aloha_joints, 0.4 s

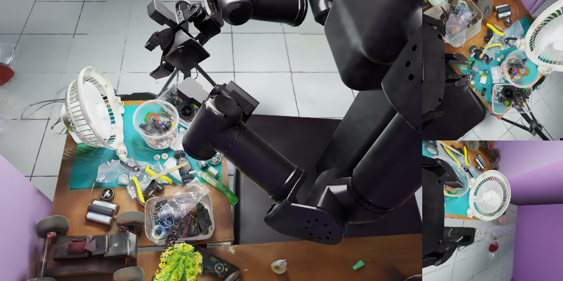R joints 16 -12 1 -123 -11 52 2, 460 -226 197, 80 12 -59, 16 -99 2, 105. L joints -10 13 -39 -103 84 89 70, 294 8 121, 24 -12 -96, -64 -76 -6, 27. Camera 318 470 889, -3 -53 -85, -100 6 0
[-0.181, 0.224, -0.683, -1.803, 1.460, 1.549, 1.223, 0.26, 0.277, -0.214, 0.025, -2.140, -0.191, 0.911, 0.028, 1.00]

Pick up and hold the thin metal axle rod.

[-0.339, 0.178, -0.906, -1.615, 1.566, 1.539, 1.252, 0.24, 0.277, -0.214, 0.025, -2.140, -0.191, 0.911, 0.028, 1.00]
